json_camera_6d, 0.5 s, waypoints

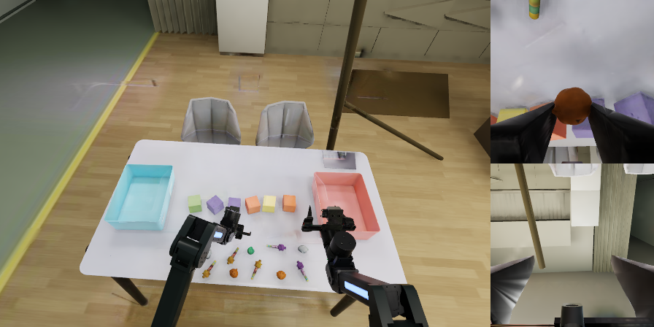R 271 160 904, -1 -68 74, -100 -2 -2, 84. L -53 293 1161, 12 16 98, -97 -18 14, 29. Camera 1152, 2 -64 -77
{"right": {"position": [0.271, 0.160, 0.904], "rotation": [-0.030, 0.735, 0.677, -1.000, -0.018, -0.024], "gripper": 0.084}, "left": {"position": [-0.053, 0.293, 1.161], "rotation": [-0.199, 0.971, -0.131, -0.973, -0.180, 0.144], "gripper": 0.029}}

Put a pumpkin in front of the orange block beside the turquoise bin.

{"right": {"position": [0.271, 0.160, 0.904], "rotation": [-0.029, 0.735, 0.677, -1.000, -0.018, -0.024], "gripper": 0.084}, "left": {"position": [0.039, 0.253, 1.219], "rotation": [-0.197, 0.969, -0.152, -0.976, -0.178, 0.128], "gripper": 0.000}}
